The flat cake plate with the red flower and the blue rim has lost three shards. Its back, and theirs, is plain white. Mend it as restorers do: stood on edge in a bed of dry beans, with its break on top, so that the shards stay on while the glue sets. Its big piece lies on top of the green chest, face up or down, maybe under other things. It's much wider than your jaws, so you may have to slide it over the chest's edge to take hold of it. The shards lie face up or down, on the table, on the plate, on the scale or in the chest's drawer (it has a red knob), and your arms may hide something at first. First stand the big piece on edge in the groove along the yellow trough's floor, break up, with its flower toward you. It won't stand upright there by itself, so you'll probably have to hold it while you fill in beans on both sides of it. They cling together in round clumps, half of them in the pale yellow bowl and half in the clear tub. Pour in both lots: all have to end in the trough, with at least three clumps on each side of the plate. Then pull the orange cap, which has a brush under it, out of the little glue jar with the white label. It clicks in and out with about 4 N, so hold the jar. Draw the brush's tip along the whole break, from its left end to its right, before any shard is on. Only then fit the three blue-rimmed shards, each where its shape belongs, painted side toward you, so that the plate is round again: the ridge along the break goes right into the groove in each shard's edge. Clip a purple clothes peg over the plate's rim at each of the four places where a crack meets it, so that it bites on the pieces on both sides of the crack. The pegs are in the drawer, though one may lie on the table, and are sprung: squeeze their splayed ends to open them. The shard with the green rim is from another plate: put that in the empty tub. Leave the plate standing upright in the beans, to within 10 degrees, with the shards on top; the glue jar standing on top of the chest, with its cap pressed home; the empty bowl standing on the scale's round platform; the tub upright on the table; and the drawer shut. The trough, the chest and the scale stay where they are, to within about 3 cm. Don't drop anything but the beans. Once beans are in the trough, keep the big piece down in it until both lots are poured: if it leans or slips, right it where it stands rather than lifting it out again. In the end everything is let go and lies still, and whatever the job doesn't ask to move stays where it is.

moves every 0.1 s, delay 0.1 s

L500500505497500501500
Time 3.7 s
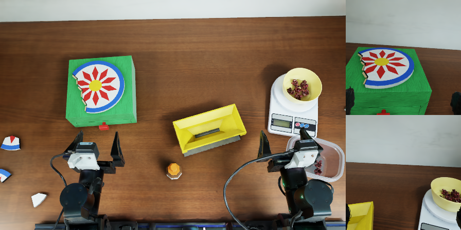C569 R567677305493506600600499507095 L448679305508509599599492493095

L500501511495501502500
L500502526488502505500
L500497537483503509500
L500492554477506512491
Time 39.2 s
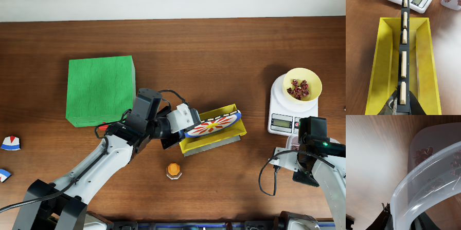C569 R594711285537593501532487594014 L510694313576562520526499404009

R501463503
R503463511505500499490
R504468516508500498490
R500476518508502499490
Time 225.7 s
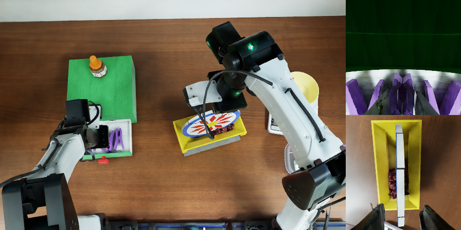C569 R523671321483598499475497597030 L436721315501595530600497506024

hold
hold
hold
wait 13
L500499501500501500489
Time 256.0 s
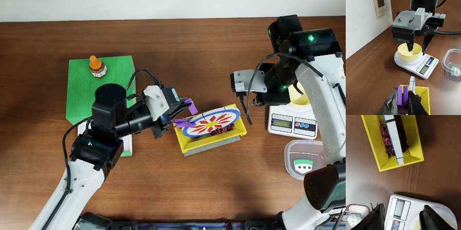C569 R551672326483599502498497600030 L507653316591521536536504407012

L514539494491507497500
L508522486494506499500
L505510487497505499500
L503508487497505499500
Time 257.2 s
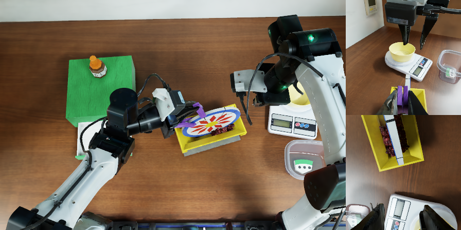C569 R551672326483599502498497600030 L511664317594518529530496405011

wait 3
L500501499
L501503498500501500500
L502505499499502500500
L503506500500503500500
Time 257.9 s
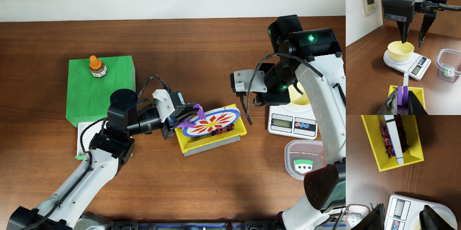C569 R551672326483599502498497600030 L511665316594518528530495405011

L504508501499503500500
L503510502
L503510502499502501500
L504510502499503501500
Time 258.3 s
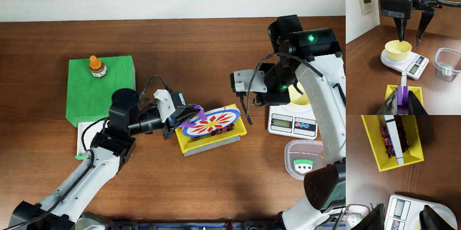C569 R551672326483599502498497600030 L512666316595518526528494404011

L503509503
L503506503
L502502502
L501500502
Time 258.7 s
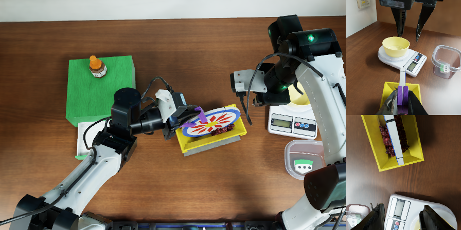C569 R551672326483599503498497600030 L512669316595519524526492404011

L501500502
L501500503
L501500503
L501500502
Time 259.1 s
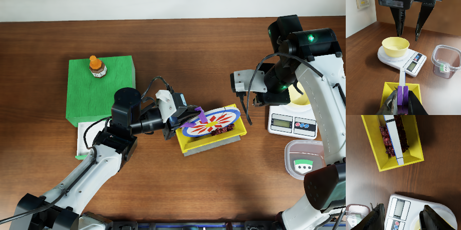C569 R551672326483599503498497600030 L513670316595519523525493404011

L501497502
L501497502
L500498502
L500497501
L500497501
L500497501
L501497501
L500497501
L500497501
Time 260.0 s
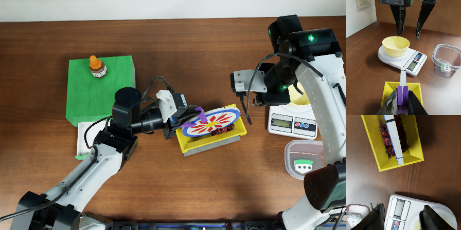C569 R551672326483599503498497600030 L513670317595519524525493403011

L500498501
hold
hold
hold
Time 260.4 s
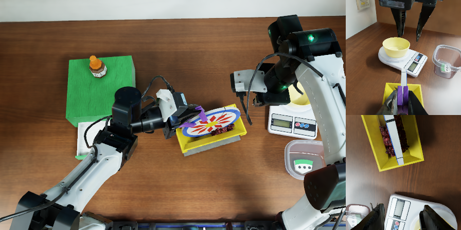C569 R551672326483599503498497600030 L513669317595519524525494403011

hold
L500500500500500500528
L500500500500500500528
L500500500500500500514
hold
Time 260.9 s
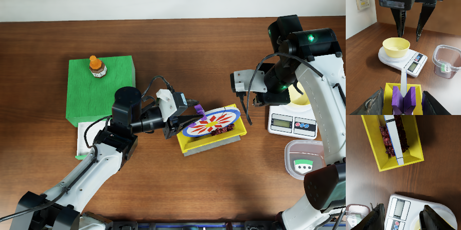C569 R551672326483599503498497600030 L513669317595519524525494403038

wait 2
L495496498500497501500
L491492497500493503500
L479484494500490505500
L469477495501486506500
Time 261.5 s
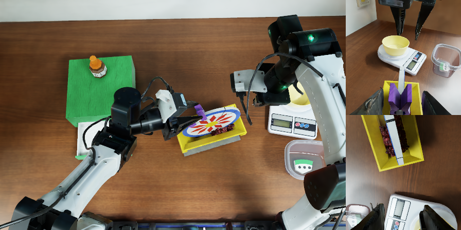C569 R551672326483599503498497600030 L512668315595521524527492404038

L455496494494478509500
L443518495486470511500
L436539494479464514495
L433556492472461516495
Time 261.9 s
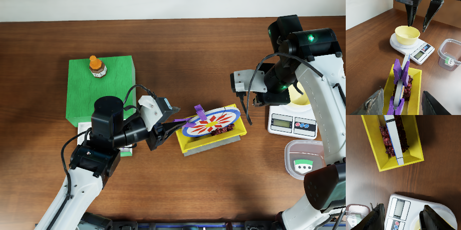C569 R551672326483599503498497600030 L499666310586533539545486412037

L432562496470460517495
L431563500470459518500
L431566506469457521491
L431568510468457523492
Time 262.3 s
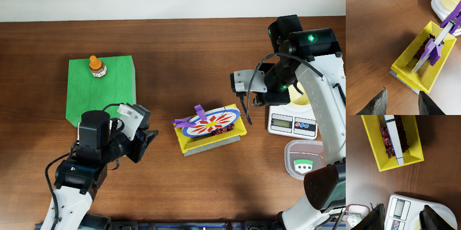C569 R551672326483599503498497600030 L481681308561561551576473441030

L430567516470456526500
L429561521473456529500
L440549520481464526500
L451541517487472522500
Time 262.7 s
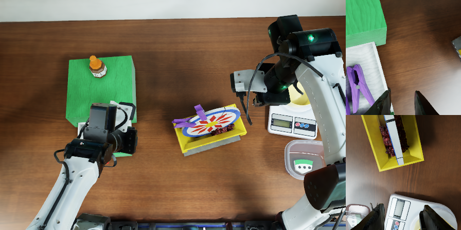C569 R551672326483599503498497600030 L464703312525588540597481482024

L465528512494481515500
L476518510499488509500
L483508505501492506500
L486505500500494505500
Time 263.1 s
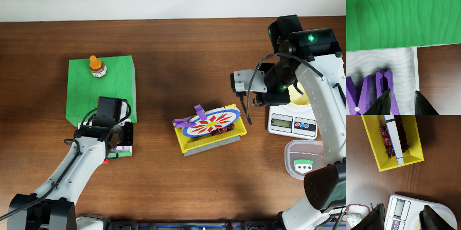C569 R551672326483599503498497600030 L457712317508593536600493497024

L487505497499494504500
L488505497499495504500
L489505497498495503500
L489505497498495503500
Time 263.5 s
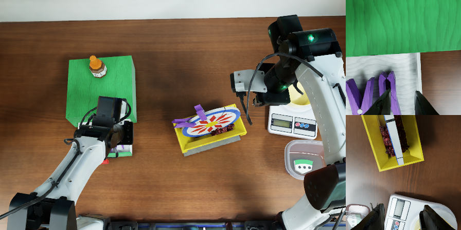C569 R551672326483599503498497600030 L457712317506593537600494498024

L491505497499496503500
L494504497499497502500
L496503497
L498503496
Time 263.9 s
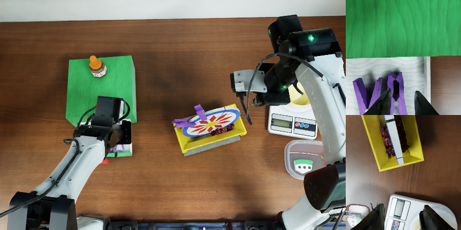C569 R551672326483599503498497600030 L454713318503593537600496502024

L499504496
L500503496
L500503496
L500502497
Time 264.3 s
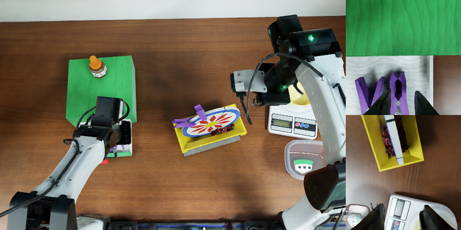C569 R551672326483599503498497600030 L454713317502593536600497503024

L501502498
hold
hold
hold
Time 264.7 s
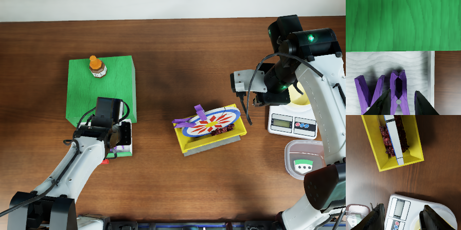C569 R551672326483599503498497600030 L454714317502593536600497503024

L500501500
L499502500499499500500
L498502500
L498502500500498500500
L497501500
L497501500500497500500
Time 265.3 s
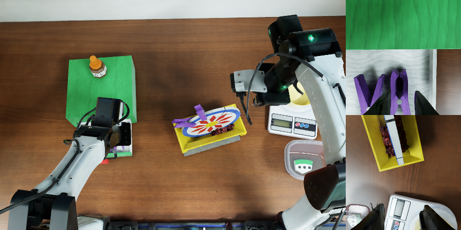C569 R551672326483599503498497600030 L454715316502594535600497504024

L497500501
L498500502
L498499502
L498499502
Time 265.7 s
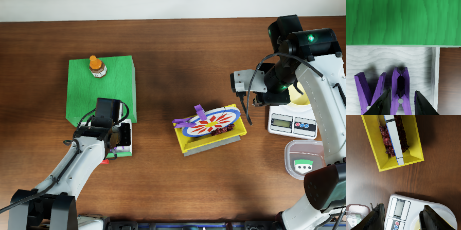C569 R551672326483599503498497600030 L453715316502594534600496505024

L498499502
L499499502
L500499502
hold
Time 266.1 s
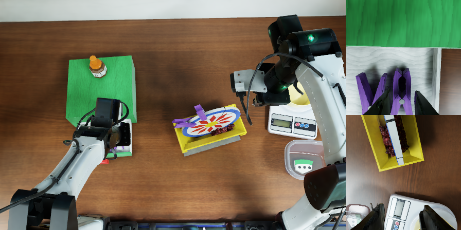C569 R551672326483599503498497600030 L453715316501594535600497506024

hold
L500501501
L500502502
L500505501498501500500
L500508500
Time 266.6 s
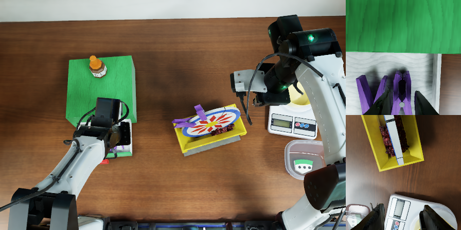C569 R551672326483599503498497600030 L453715317501594535600497506024

L500508500497501500500
L501507501
L501507501
L501506501498501500500
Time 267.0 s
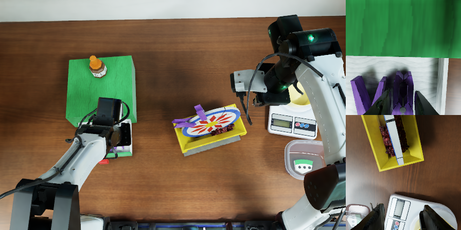C569 R551672326483599503498497600030 L453718317500595532600497507024

L501508499
L501505499
hold
hold
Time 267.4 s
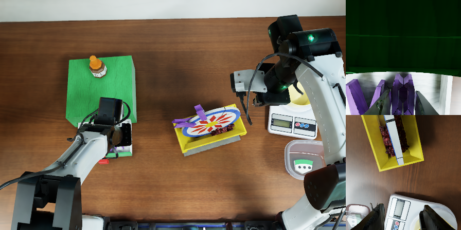C569 R551672326483599503498497600030 L453721317500595530600498507024

hold
R496498499500503502500 L501500501500501500489
R492496499499505504500 L501500501500501500489
R482490496499512511500 L501499501500501500494
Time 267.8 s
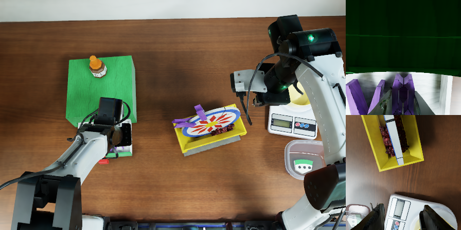C569 R551672326483598502498497600030 L453721317500595530600498507019

R473484495498518516500 L501499501500501500494
R459475491495526525506 L501493501502501500494
R449467487492531531506 L501486501504501500504
R439461483485533536507 L501470501506500499500
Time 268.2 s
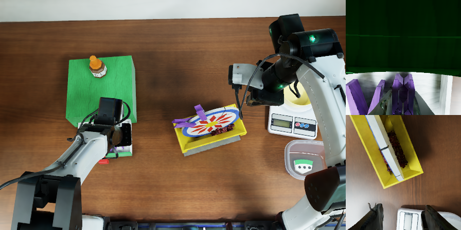C569 R544669326469595505517501599034 L453720317500595530600498507019

R433459479479533539505 L502455500508500499500
R431459479471530540506 L508444501519496498500
R432458476465527541500 L514438505530491496500
R433456476460522539511 L517439498535487491500
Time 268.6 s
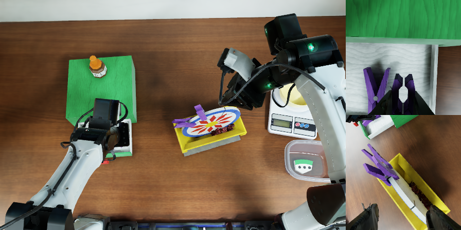C569 R527659323439579505542527587042 L454708316501591542600496507019

R435454474456518537509 L516448490534484487500
R441456474455512532500 L514452488532482482500
R448460474454507528500 L513453488532482477500
R458467477459502522500 L512453488531483471500
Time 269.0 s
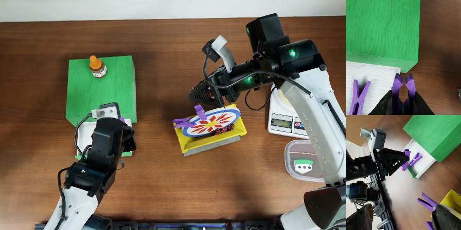C569 R508649320415553495538568563052 L461688315506565576597477512019

R466475480463499517500 L511453487529485467500
R475485485471498511500 L511454488527487463500
R482492489477498507500 L511455488525489459500
R489497492483498504500 L511456488522492455500
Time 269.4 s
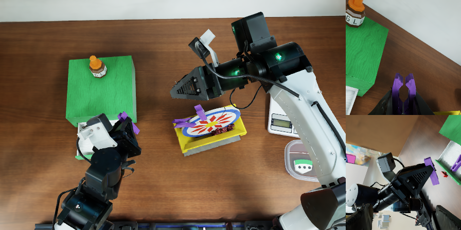C569 R498640316407534484525588541052 L467668311515528595580440505019

R493501494488498502500 L510459487520495453500
R494503495492498502500 L511460490518498450500
R495503495495498501500 L512463492516500449500
R495503495496498501500 L516475506513504449500
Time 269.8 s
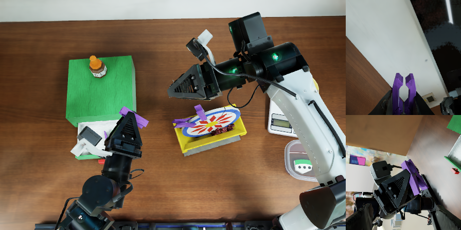C569 R497640315407531481523592533052 L472649308518489598538409483019

R496503495496498501500 L521489520510507451500
R497503496497498501500 L522506524505509464500
R498502498 L521513521502510475500
R498502500 L513510510500508486500
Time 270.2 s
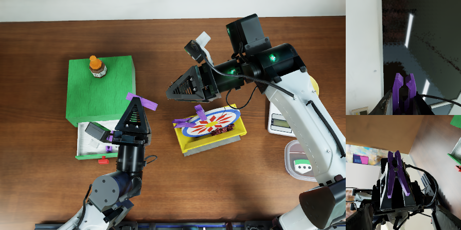C569 R496640314407529479522593530052 L477641314510465593489407466019

L507504503500506493500
L503498498501505496500
L503498498501504498500
L504498498501504498500
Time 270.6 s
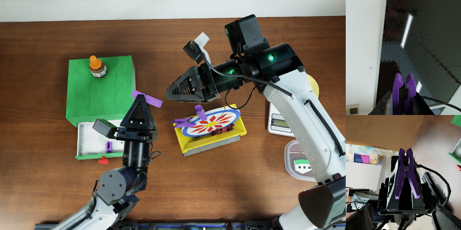C569 R495640314407529478522593530052 L479643316510465593480408467019

L503498498501503499500
L503498498501503499500
L502499498
L501499498
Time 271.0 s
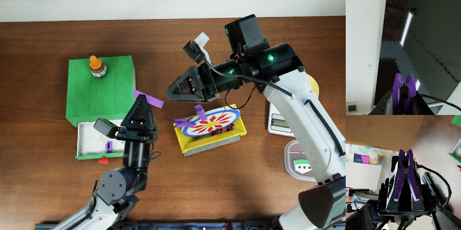C569 R495640314407529479522593530052 L480643315512464593478408467019

hold
hold
hold
hold
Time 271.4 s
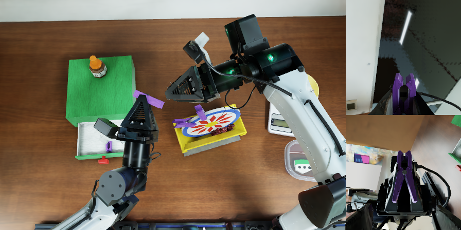C569 R495640314407529479522593530052 L480643315512464593478408467019

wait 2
R499501499
R499503499501499502500
R499503498
R500500497
R501496497
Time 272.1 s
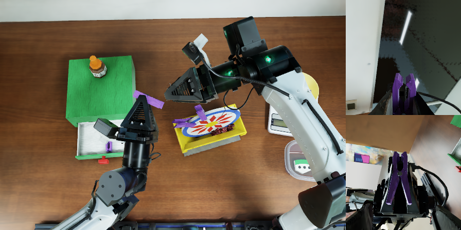C569 R495642314407528478521593530052 L480643315512464593478408467019

R501495497
R501495497
R501495498
R501495498
R501496498
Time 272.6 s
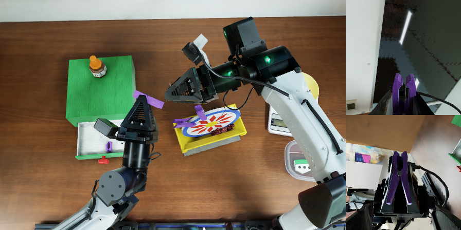C569 R495642314406528478520593530052 L480643315512464593478408467019

R501496498
R501497498
R501497498
R501497498
R501497498
R501497499
R500497499
R500498499
hold
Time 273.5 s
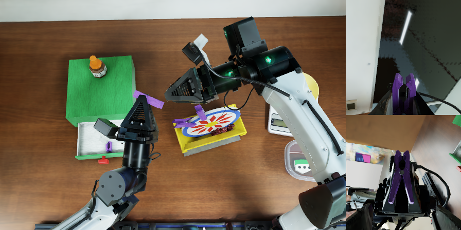C569 R495642314406527478520593530052 L480643315512464593478408467019

hold
hold
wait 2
R496501499
R492503498500499499500
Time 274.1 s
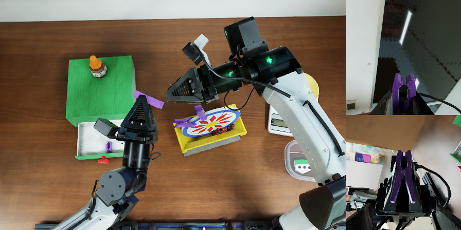C569 R495641314406527478520593531052 L480643315512464593478408467019

R490504497
R490505498499499498500
R491507500
R493508502499500497500
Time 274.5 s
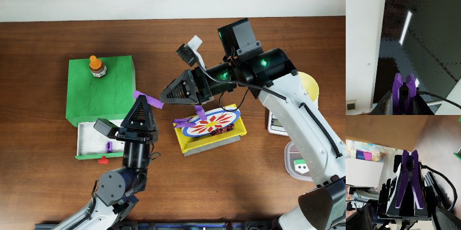C569 R492641312407527476518593531052 L480643315512464593478408467019

R493509502499500497500
R492509503500500497500
R492509503500501497500
R494509505
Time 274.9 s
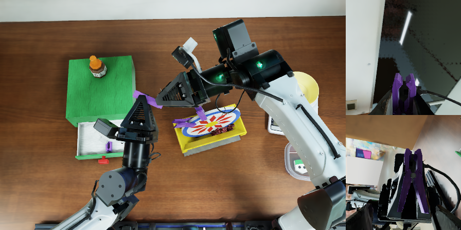C569 R489641310407527474519593532052 L480643315512464593478408467019

R497509506499501497500
R499509505498501497500
R498509506
R498508507
